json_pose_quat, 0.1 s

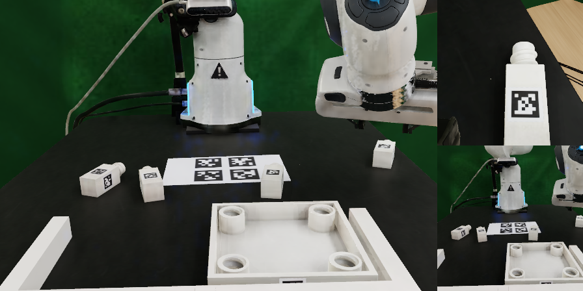R 293 262 80, -63 33 -70, 46 89 0, 61. Camera 991 -19 283, -95 1 -31, 2 100 -3
{"arm": {"position": [0.293, 0.262, 0.080], "rotation": [0.375, -0.219, -0.896, -0.091], "gripper": 0.061}}

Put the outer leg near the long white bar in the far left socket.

{"arm": {"position": [0.287, 0.269, 0.062], "rotation": [0.375, -0.220, -0.896, -0.092], "gripper": 0.060}}
